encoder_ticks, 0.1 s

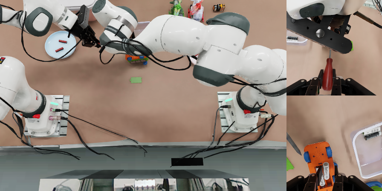R joints 92 47 -36 -83 16 106 -20, 306 35 97, 2 -33 -94, 96 -26 11, 30. L joints 78 43 -97 -160 15 156 47, 299 217 163, -16 -57 -80, -97 -4 23, 23. Camera -242 -14 1030, 28 0 -96, -2 -100 -1
3096,2587,1635,1107,2228,3255,1823,30,2932,2538,941,227,2223,3826,2588,23

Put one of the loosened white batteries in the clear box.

3091,2582,1646,1075,2253,3295,1813,30,2931,2538,941,227,2223,3826,2588,0
